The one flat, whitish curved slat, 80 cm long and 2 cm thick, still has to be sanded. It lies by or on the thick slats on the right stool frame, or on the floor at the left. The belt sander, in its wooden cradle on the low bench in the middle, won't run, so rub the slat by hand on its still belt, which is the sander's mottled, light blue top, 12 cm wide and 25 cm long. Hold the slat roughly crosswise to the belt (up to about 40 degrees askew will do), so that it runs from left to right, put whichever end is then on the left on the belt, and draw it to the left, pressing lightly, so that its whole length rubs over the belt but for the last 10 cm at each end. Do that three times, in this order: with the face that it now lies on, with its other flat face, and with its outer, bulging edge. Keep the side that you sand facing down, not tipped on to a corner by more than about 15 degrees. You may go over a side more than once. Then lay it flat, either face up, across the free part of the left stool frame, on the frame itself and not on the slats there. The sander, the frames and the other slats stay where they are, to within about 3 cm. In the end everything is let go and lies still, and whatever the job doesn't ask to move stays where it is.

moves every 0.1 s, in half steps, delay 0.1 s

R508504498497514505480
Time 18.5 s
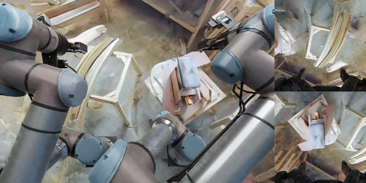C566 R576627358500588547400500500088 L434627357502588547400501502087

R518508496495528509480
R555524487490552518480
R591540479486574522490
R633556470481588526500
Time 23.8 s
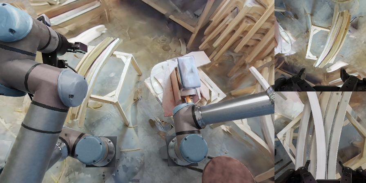C566 R746718305487599499599513502068 L434627357502588547400501502087

R473646492505500496500
R474640493
R480618496
R484598496
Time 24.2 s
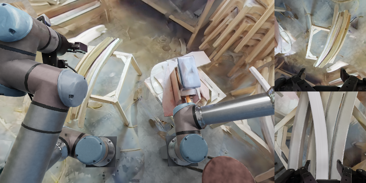C566 R743735304489599500599511503068 L434627357502588547400501502087

R489576499
R492560498
R494540499500500500490
R496526498500500500490
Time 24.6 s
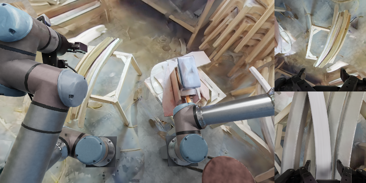C566 R742743304489599500599511503068 L434627357502588547400501502087

R496516498500500500482
R498510499500500500482
R498508499500500500460
R498506499500500500460
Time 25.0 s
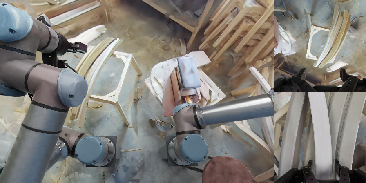C566 R742745304489599500599511503050 L434627357502588547400501502087

R498504499500500500460
R498504499500500500460
R498496499500500500460
R498496499500500500460
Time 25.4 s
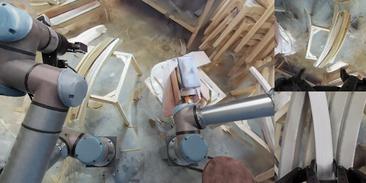C566 R742745304489599500599511503046 L434627357502588547400501502087

R498496499500500500460
R498496499
R498496499
R498496499
R498496499
R498496499
R498496499
R498496499
R498496499
R498478499 L500500500500500500480
R498460499 L500500500500500500480
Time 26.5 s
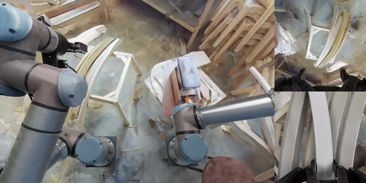C566 R742745304489599501599511503046 L434627357502588547400501502087

R498420499 L500500500500500500480
R503380499
R503338504501494498490 L502502501497494496491
R501308507501490498490 L506504501498488492500
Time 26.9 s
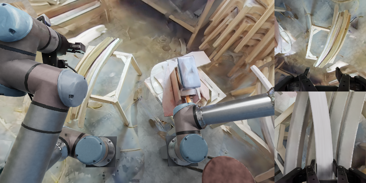C566 R741737304488599501599512503046 L434627357502588547400501502067

R487294527504476497490 L525518504492472482500
R476288548504464497490 L545530509487460473500
R455320583507450499490 L577552512482444463500
R440354611508440498490 L604570518477434458500
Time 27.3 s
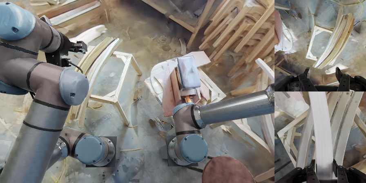C566 R739714308488599500598512514046 L438629358504590544401509490067

R425404639510434499490 L627588521473426453500
R413444655510430499490 L644596524471422452500
R403478670510428499490 L658604524469418452500
R397500681510426499490 L667606524469416452500
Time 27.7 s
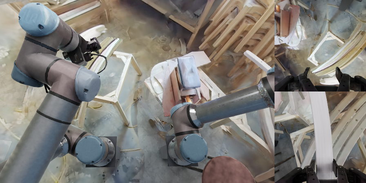C566 R730704324488599501591511541046 L453639361509593536412525458067

R393508688511426497490 L675606522469416452500
R390510690511426497490 L677606521469414452500
R388498694512426495490 L678602519468414453500
R385486695510426494490 L678598517468414455500
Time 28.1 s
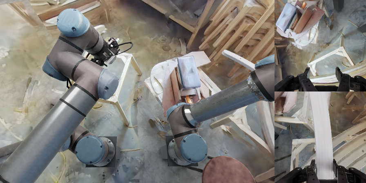C566 R718706347488599502574508567046 L474652364517594529439533428067

R386466693511426492490 L677594514467414457500
R384452692509428491490 L676590511467412460500
R386442689510428490490 L674588510466410459500
R387436687508426489490 L672588509465408460500
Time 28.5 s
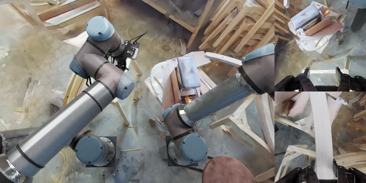C566 R704703370490599502551503586046 L495663366524594524475530408067

R396452671509426487490 L663592509464410462500
R404474655509428487490 L655596509462410461500
R428510616508438489490 L623590508467424468500
R452540581507450488490 L595584506473438474500
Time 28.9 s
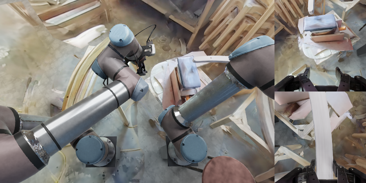C566 R692699389494600504523498597046 L514674367531593520515516403067

R472554548504466489490 L565564501482458483500
R484560525501480489490 L545548497488472489500
R483550511499490488490 L531534494494484494500
R478538504499496488490 L523524492496490498500
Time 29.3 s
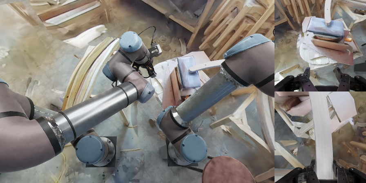C566 R688705395498600505509496599046 L522681367534592519533507406067

R455528496499498488490 L518518492
R434520492499500488490 L515514492
R413506489499500488490 L513512493
R398502486499500488490 L513512493
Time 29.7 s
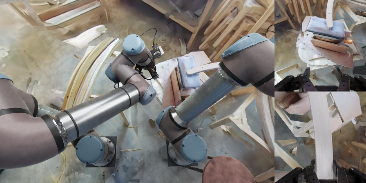C566 R683710394502600504508496600046 L524683367534592519535507407067

R388496485499500488490 L513512493500498500500
R383492484499500488490 L513512493
R381490485499500488490 L511512492
R382490486499500488490 L511512492500496500500
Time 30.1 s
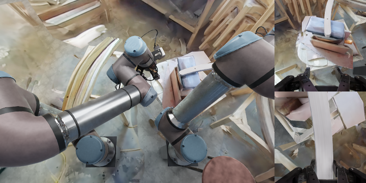C566 R669711392506600503508496600046 L525684366534592520536507407067

R384490487499500488490 L510512494
R388490489499500488490 L510510494
R392490489499500488490 L510510494
R396488491501500489490 L510510494
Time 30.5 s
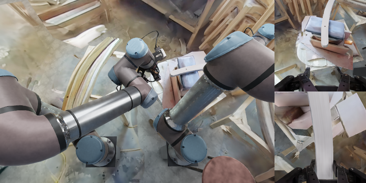C566 R655710391511599503508496600046 L526685365534592520537507407067

R402488492501500489490 L510510494
R405488494501500489490 L510510494500498500500
R412488495501500489490 L510508494
R416488495500500491490 L507508495
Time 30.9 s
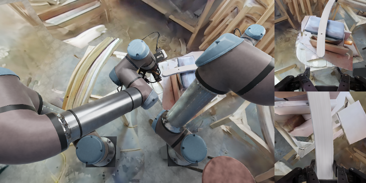C566 R643710390515599503508496600046 L528686364534592520537507407067

R438490496499500493490 L506506497
R458490498 L504506497
R476492498 L503504499
R488492501
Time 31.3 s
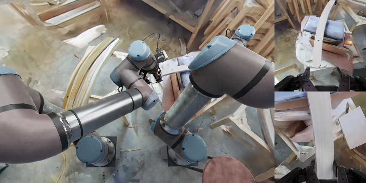C566 R636709389517598502508496600046 L528687364534592520538507408067

R495492502
R499494502
R502494501
hold
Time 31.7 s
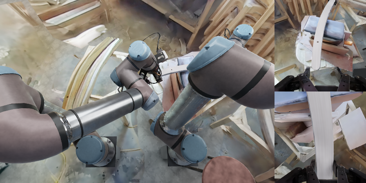C566 R635709389518598502508496600046 L528687364534592520538507408067

hold
hold
hold
hold
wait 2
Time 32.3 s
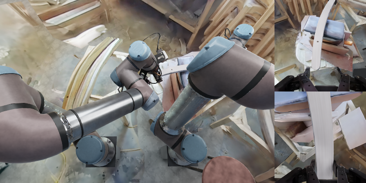C566 R636708389518598503508496600046 L528687364534592520538507408067

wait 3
L508516518501504503500
L516530538503508504500
L527554551503510504500
L534572559503512504500
L532578549501508503500
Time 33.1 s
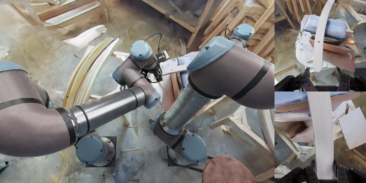C566 R636708389518598503508496600046 L530691368533592520535508407067

L531576540501506503500
L524564527
L520552518
L514536512500500500483
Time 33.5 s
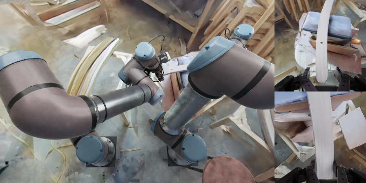C566 R636708389518598503508496600046 L534700372532593519532508406067

L510522507500500500483
L506512506500500500475
L504506502500500500475
L504502502500500500460
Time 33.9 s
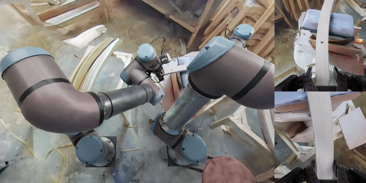C566 R636708389518598503508496600046 L535703373532593519532508406050

L502500501500500500460
L502500501500500500460
L502500501501500498460
L502500501501500498464
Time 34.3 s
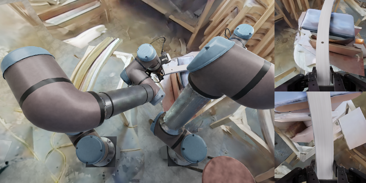C566 R636708389518598503508496600046 L535703373532593519533508406035

L502500501501500498464
L500498500500500500464
hold
R498502499500500500523
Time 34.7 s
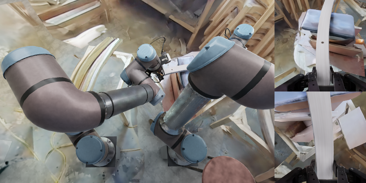C566 R636708389518598503508496600046 L535703374532593520533509406035

R498500499500500500523
R496494498500500500523 L494500499
R496488500500500500523 L488500498
R494474499500500500516 L474502497
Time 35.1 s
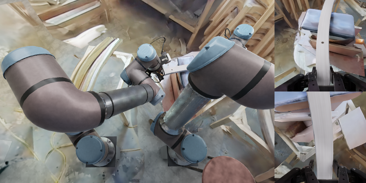C566 R636708389518598503508496600068 L535703374532593519533508406035

R492462498 L461506497
R491448500 L446510495
R489436499 L437512495
R488430501 L428516495
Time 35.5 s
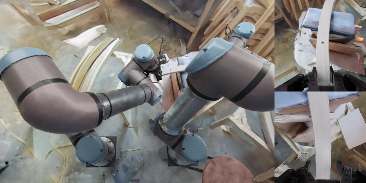C566 R634704389518598503508496600068 L531704373532593519532508406035

R487426500 L423520495
R487430500498500504500 L414516494
R489438499493502508500 L411514493497498501490
R484446500491504513484 L404508493
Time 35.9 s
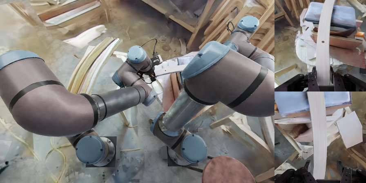C566 R633696389517598502508497600068 L522706373532593519532508406035

R478452502487504516484 L399506493
R465458506482506520484 L395504493
R454462509481506522490 L390502493497498501490
R436472513477508526500 L383502493
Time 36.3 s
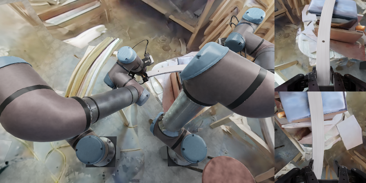C566 R630690389510599496510503599052 L510706372532593519533508406035

R422476517474510527500 L379502493496498503490
R406482522471510528500 L376502494
R394488524469512528500 L374502493
R380494528464512528500 L373502495496498503490
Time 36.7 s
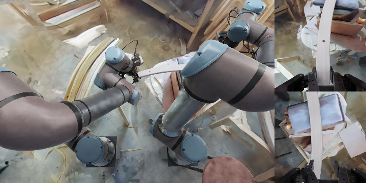C566 R620687392499599485513515598052 L496706372532593518534507406035

R369500531463514530500 L371502494
R358504535461514529500 L371500494
R350508537459514530500 L370500496498498504490
R342512539457514529500 L372500497
